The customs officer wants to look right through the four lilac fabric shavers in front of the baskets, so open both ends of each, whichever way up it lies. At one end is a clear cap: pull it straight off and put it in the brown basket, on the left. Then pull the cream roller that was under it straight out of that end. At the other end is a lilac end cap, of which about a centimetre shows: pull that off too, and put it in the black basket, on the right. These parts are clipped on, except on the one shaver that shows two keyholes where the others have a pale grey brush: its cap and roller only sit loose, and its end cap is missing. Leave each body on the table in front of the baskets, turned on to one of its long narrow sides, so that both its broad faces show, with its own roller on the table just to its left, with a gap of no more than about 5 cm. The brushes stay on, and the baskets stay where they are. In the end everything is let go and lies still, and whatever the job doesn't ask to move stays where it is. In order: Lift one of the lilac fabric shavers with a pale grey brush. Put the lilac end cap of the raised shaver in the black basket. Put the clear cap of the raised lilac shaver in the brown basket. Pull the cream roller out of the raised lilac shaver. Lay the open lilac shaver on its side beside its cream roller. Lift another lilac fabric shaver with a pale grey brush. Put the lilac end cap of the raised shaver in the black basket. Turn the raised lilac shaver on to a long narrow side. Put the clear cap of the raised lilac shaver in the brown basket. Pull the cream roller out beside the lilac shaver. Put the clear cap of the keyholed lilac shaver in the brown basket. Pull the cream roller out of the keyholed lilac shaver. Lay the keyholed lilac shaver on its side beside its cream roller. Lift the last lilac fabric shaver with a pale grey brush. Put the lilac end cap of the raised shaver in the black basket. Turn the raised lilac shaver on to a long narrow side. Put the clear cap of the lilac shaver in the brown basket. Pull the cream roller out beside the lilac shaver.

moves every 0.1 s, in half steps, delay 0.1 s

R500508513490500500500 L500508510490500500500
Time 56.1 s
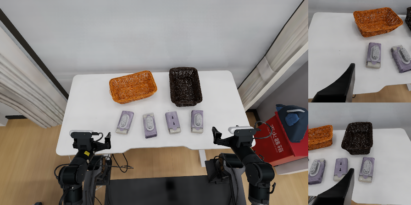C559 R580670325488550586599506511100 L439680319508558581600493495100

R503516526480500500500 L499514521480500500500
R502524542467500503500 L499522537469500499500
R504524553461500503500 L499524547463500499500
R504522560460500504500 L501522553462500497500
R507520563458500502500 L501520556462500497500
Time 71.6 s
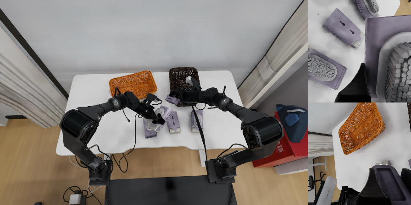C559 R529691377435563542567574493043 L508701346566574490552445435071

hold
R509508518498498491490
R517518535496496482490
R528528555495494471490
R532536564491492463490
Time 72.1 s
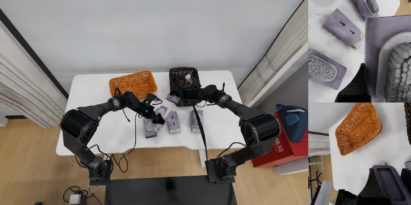C559 R531693382439569539573568494043 L508701346566574490552445435071

R528530552494494469490
R529532553494494469490
R530534558494494467490
R527528550495496471490
R532530554495496468490
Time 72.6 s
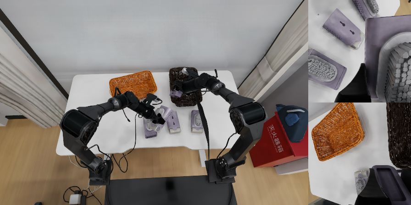C559 R537700394455583532587549496043 L508701346566574490552445435071

R533532561493494465490
R528526552495494471490
R531528555495494468490
R531532559494494467490
R527528550495494471490
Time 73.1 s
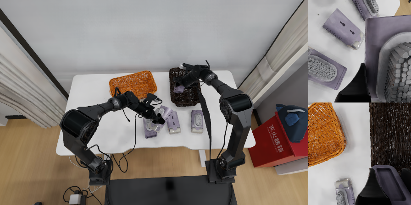C559 R542706405471592526595530498043 L508701346566574490552445435071

R525540544496496472490
R522550544496494472490
R514542534497496480490
R510552523499496486490
R504560515500496490490
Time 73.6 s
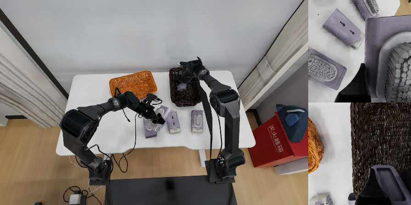C559 R548716414488597522599512501043 L508701346566574490552445435071

R497572512501498494490
R493578511
R491570507
R491564505
R491540502
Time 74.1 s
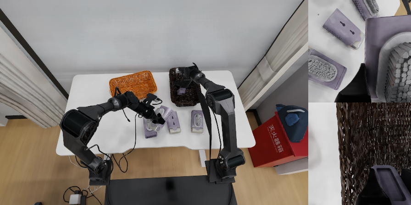C559 R549730416492598520600508501043 L508701346566574490552445435071

R491518502
R491504502504498502521
R491500502504498502521
R492500499503498500516
R492500499
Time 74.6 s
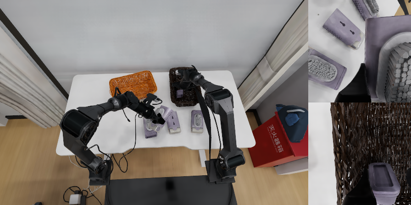C559 R549734416492598521600509501061 L508701346566574490552445435071

R492500499
R496498501
hold
R500472500
R500444500
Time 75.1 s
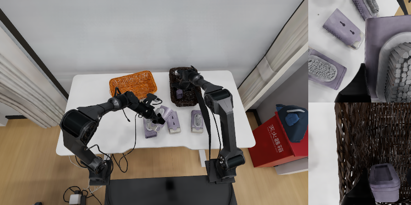C559 R548734416491597521600509502062 L508701346566574490552445435071

R497420490500500503525
R494408482501502507525
R490406477502502509512
R482422458500504516500
R476438437495504519500
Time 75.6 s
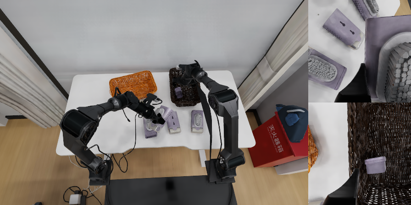C559 R548719414489596524599511502086 L508701346566574490552445435071

R471446428495504522500
R476462450496502518500
R473462453500502520500
R472458445502504522500
R469450435501504524500
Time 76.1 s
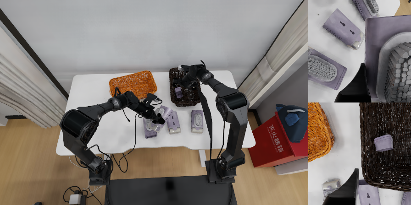C559 R544709402478595522597523498086 L508701346566574490552445435071

R474460454502502519500
R473462453502502522500
R469462445501504524500
R467456432501504527500
R473466453500502520500
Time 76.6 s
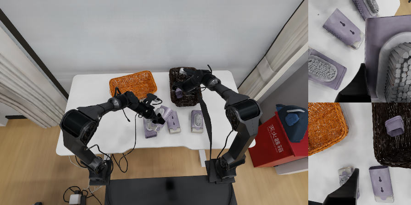C559 R539701388464590524592538495086 L508701346566574490552445435071

R472468451502502522500
R471466444503504523500
R467462429501504527500
R473470450502504522500
R472474448502504522500
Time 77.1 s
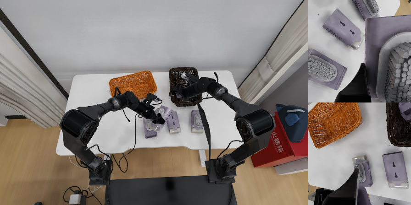C559 R534695377454585526587550493086 L508701346566574490552445435071

R470474440501504524500
R466470428502504529500
R473476450502502522500
R475480456500504520500
R477482457502504519500
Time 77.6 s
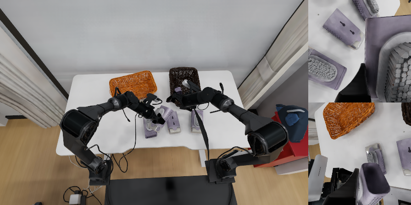C559 R529691365443577528578562491086 L508701346566574490552445435071

R477482455502504519500
R479484461501502517500
R483486472501502514500
R485488478500502513500
R488490481500502510500
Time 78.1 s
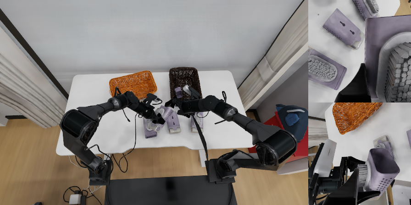C559 R526688356435570530571570490086 L508701346566574490552445435071

R489490483502500509500
R489490483502500509500
R489490483502500509500
R489492483499502508500
R491492489501500507500
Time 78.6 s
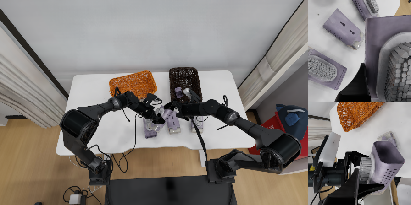C559 R524688353433567531568573490086 L508701346566574490552445435071

R493494495
R496494498
R496494501
R497496500
R496496501
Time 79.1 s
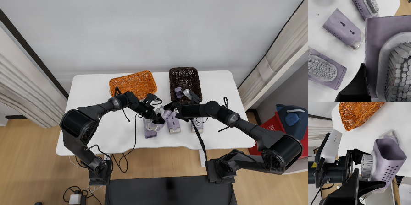C559 R524687352432566531567574490086 L508701346566574490552445435071

R497496500
hold
hold
hold
R492508503492494503500
R487516506485488507500
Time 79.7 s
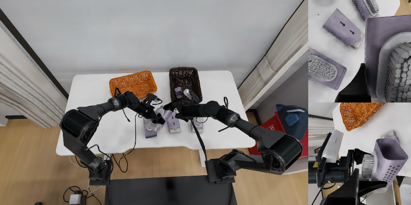C559 R523687352431565531566575490086 L508701346566574490552445435071

R478526507477478510500
R471532508473470511500
R466530509471466512500
R468526508472466509500
R477516506479474506500
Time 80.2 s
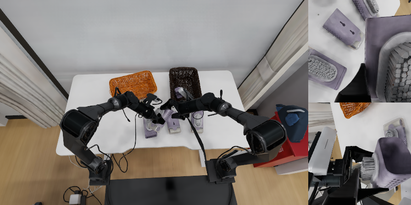C559 R518694354423564507563577488086 L508701346566574490552445435071

R481512502482478506500
R486514501485480504500
R488516501486482501500
R490514500486482501500
R491514502486484501500
